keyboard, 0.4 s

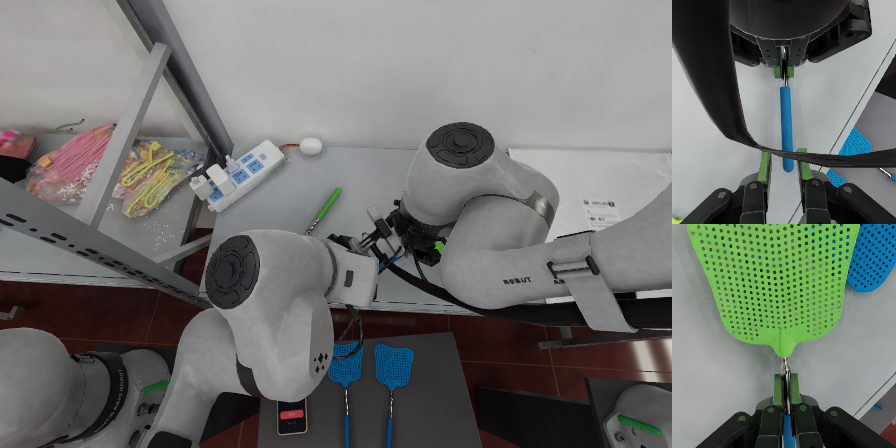R 133 617 224, 1 100 1, 52 0 -86, 9. L 38 574 170, 43 87 26, 52 1 -85, 27. Camera 654, -3 91 42, 100 3 0

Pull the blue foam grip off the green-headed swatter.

R> x9 L> d5 f20
